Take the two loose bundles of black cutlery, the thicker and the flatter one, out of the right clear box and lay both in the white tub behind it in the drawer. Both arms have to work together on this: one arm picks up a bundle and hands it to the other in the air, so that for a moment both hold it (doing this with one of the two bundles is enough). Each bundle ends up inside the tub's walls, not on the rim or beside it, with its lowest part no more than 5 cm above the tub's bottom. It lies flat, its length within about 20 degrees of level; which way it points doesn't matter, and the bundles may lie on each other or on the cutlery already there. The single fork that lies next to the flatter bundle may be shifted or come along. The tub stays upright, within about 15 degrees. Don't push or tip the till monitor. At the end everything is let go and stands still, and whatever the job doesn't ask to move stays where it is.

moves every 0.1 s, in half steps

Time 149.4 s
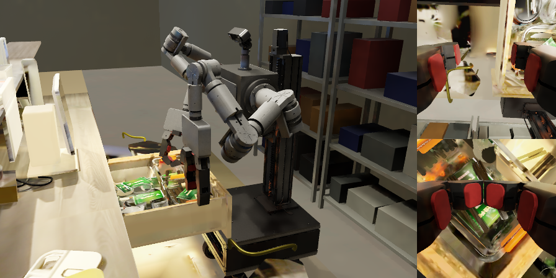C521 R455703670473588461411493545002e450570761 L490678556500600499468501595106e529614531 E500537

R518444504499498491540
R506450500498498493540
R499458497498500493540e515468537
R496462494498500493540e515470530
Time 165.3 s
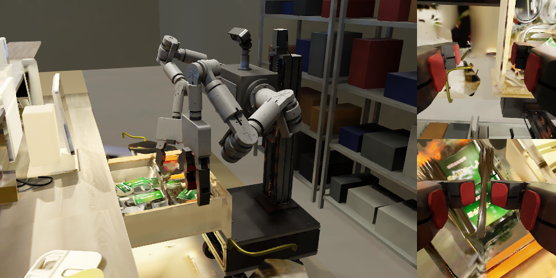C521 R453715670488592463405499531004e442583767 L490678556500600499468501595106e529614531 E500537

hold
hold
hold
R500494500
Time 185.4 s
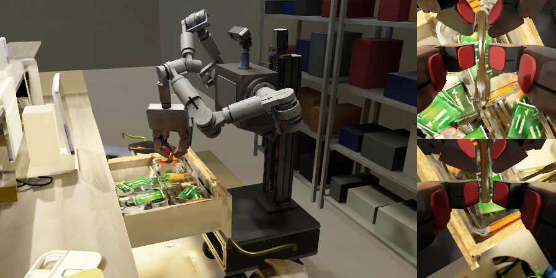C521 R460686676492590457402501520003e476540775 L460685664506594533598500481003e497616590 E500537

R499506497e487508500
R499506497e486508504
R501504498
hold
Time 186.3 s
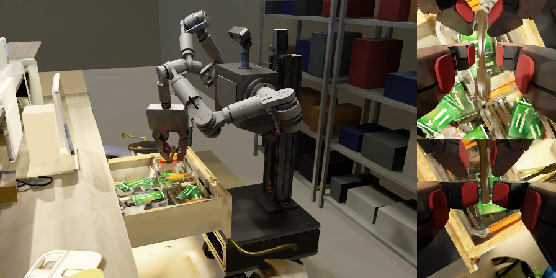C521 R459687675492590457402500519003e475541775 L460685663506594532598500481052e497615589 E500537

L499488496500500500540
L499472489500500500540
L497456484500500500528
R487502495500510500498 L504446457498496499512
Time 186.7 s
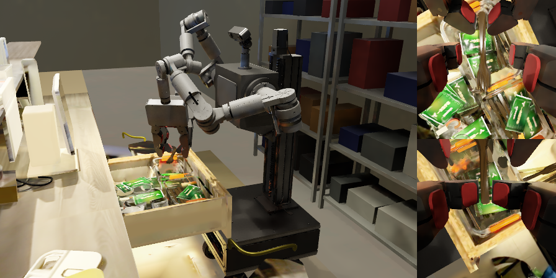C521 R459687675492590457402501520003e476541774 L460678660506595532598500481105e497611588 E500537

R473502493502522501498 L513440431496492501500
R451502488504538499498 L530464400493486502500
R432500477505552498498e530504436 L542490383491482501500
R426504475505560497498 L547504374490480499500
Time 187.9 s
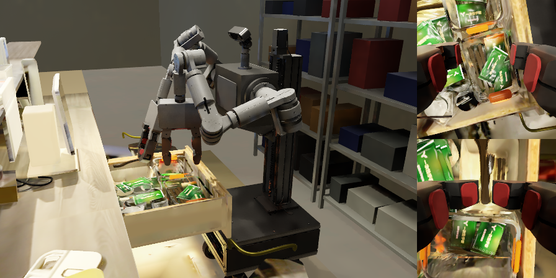C521 R421691663468594488468501595003e468563741 L473672621500598522600500502106e504614563 E500537

R496506501e484520499
hold
hold
hold
R499518504501500496498
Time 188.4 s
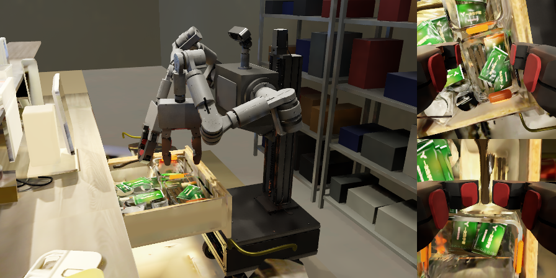C521 R422691663468594488468501595003e467565740 L473672621500598522600500502106e504614563 E500537

R499538508503500492498
R501568511503500491498
R501588511503500491498e452568498
R500586506e453570501
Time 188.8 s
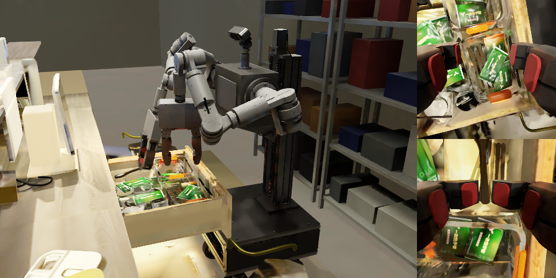C521 R421706666474596491468500595003e460575739 L473672621500598522600500502106e504614563 E500537

R500574500
R500550500
R503528499
R502512501e485522507
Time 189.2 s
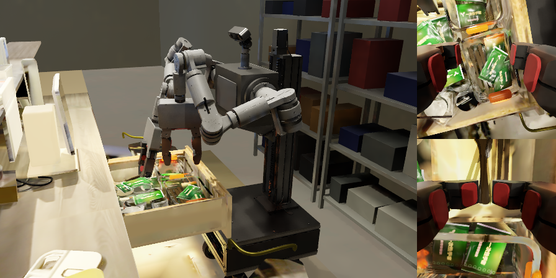C521 R421714665474596491468501595003e456581739 L473672621500598522600500502106e504614563 E500537

R500506500e485518507
hold
hold
R500498500500500500535
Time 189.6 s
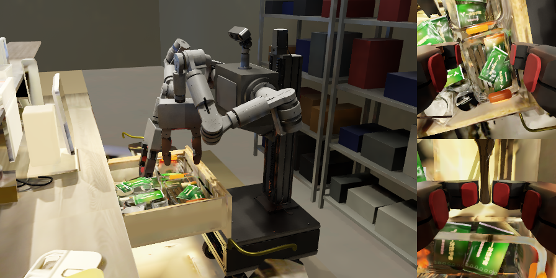C521 R422715665475596490468501595006e455583739 L473672621500598522600500502106e504614563 E500537

R500496500500500500536
R500492500500500500535
R500488500500500500505e485514512
R500468500500500500509e486506516
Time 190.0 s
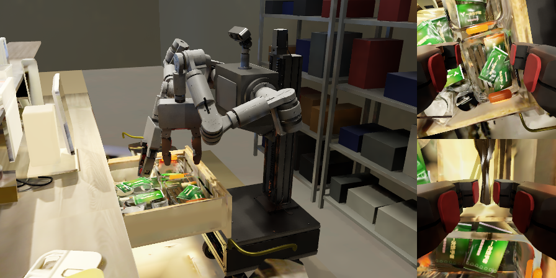C521 R421712665474596490468501595050e454583740 L473672621500598522600500502106e504614563 E500537

R499448502500500500510
R499424502500500500510
R500410500500500500512
R499428502499500502540
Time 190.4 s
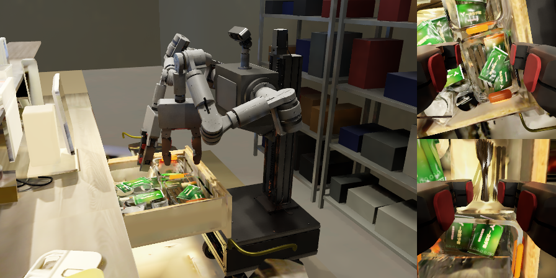C521 R421697665474596490468501595075e455577744 L473672621500598522600500502106e504614563 E500537

R499452504499500502540e497490514
R507446523498488506516e483472549
R510434544497478509505
R512432563494468513506
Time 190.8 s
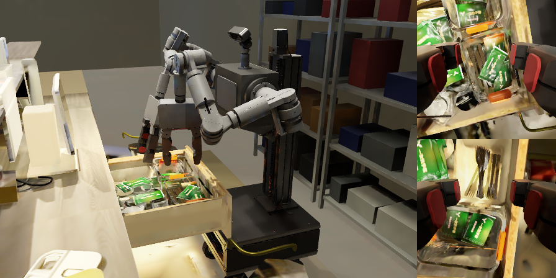C521 R424685672471595486457500590106e453570754 L473672621500598522600500502106e504614563 E500537

R514438575491462514500
R511454559492470512500
R505468540493482508500
R500484517497492503500
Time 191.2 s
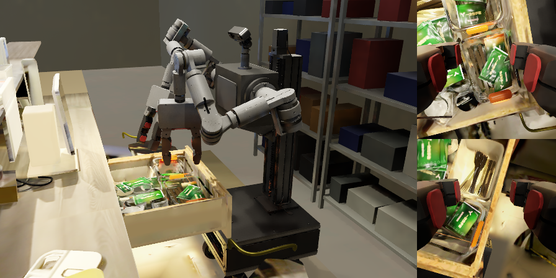C521 R425677684467592476442500581106e452561776 L473672621500598522600500501106e504614563 E500537

R501496504
hold
hold
hold
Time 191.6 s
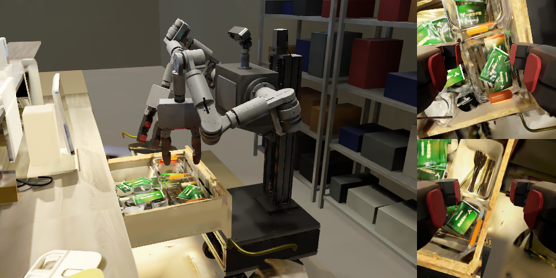C521 R425676684467591476442500581106e452561777 L473672622500598522600500501106e503614563 E500537

hold
hold
hold
hold
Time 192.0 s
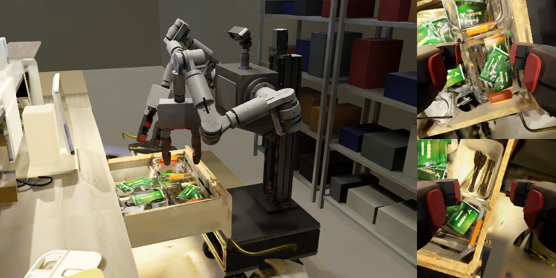C521 R425676684467591476442500581106e452561777 L473672622500598522600500501106e503614563 E500537

hold
hold
hold
hold
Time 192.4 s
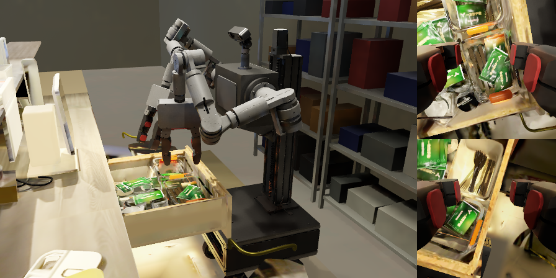C521 R425676684467591476442500581106e452561777 L473672622500598522600500501106e503614563 E500537

hold
hold
hold
hold
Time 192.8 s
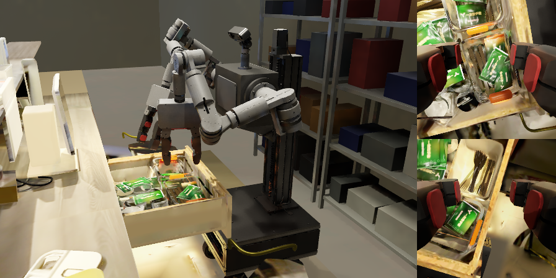C521 R425676684467591476442500581106e452561777 L473672622500598522600500501106e503614563 E500537

done
